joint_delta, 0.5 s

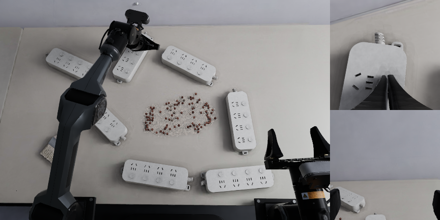R joints 3 1 -1 12 6 -7, 188 -285 250, 100 8 -1, 8 -99 -9, 100. L joints -17 152 -135 0 45 0, 596 120 43, 50 -15 -85, -29 -96 0, 0. Camera 3 2 875, 36 3 -93, 1 -100 -3

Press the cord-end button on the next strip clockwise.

L436450484502580496500
